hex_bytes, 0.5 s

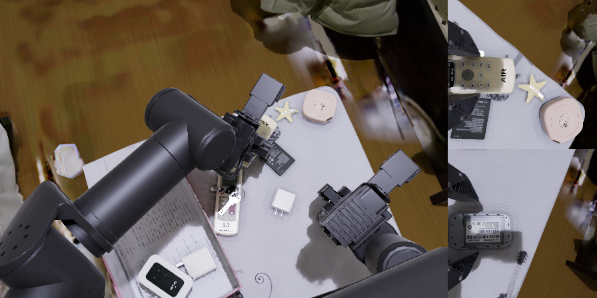R 239 854 136, 17 96 20, 66 3 -75, 68. L 61 871 297, 23 92 33, 82 0 -57, 52. Camera 905, 0 95 30, 100 0 0

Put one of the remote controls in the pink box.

8008008008008008005E78A280669A7FD80C7FCADA
